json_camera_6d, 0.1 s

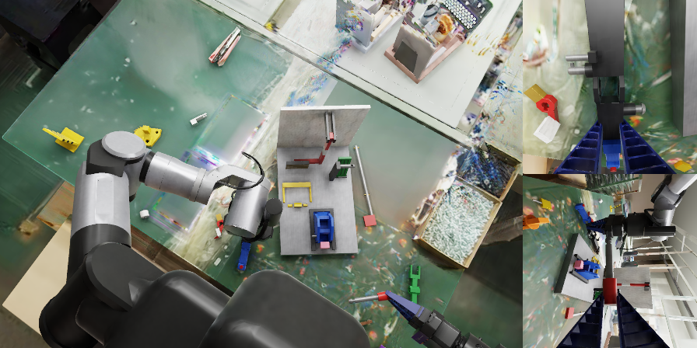R 277 266 909, -78 -49 39, -12 -49 -86, 17. L -34 163 1104, -2 33 94, 98 20 -6, 22. Camera 1130, 0 -28 -96
{"right": {"position": [0.277, 0.266, 0.909], "rotation": [-0.615, 0.721, -0.320, -0.124, -0.488, -0.864], "gripper": 0.017}, "left": {"position": [-0.034, 0.163, 1.104], "rotation": [0.211, -0.922, 0.324, 0.977, 0.205, -0.055], "gripper": 0.022}}

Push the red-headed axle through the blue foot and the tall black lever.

{"right": {"position": [0.277, 0.266, 0.909], "rotation": [-0.615, 0.721, -0.319, -0.124, -0.488, -0.864], "gripper": 0.000}, "left": {"position": [-0.032, 0.156, 1.085], "rotation": [0.214, -0.923, 0.319, 0.977, 0.205, -0.061], "gripper": 0.000}}
